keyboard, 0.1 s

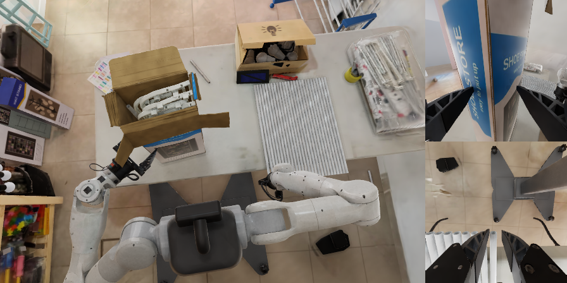R 285 1311 105, -1 100 0, -99 -1 -12, 23. L -249 963 215, 67 18 72, 73 0 -68, 80. Camera 1325, 0 97 23, 100 0 0

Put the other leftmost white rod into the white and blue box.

R> a1 f1 x1
